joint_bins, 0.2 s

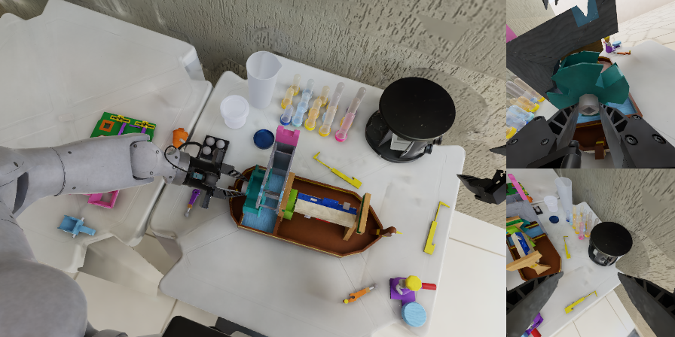R joints 19 -17 -36 -89 57 19 37, 497 -302 288, 45 42 -79, 81 -57 16, 82. L joints 41 -32 9 -78 -27 -36 -21, 368 131 94, 23 -85 -47, -93 -5 -35, 28. Camera 100 12 897, 37 13 -92, 34 -94 0

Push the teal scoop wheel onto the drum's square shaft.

128 128 128 128 128 128 128 255 128 127 128 126 129 130 129 0
